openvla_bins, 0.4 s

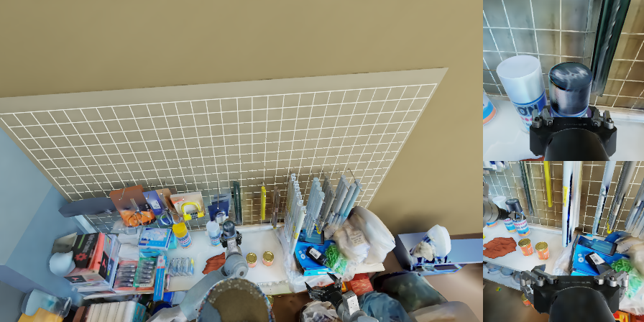R 310 486 1033, -27 -15 95, 93 -29 22, 104. L -62 372 1290, -14 -20 97, 98 -16 11, 68. Camera 1283, -3 -70 -71

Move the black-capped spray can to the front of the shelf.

128 128 128 128 128 128 255 127 126 122 128 128 128 66
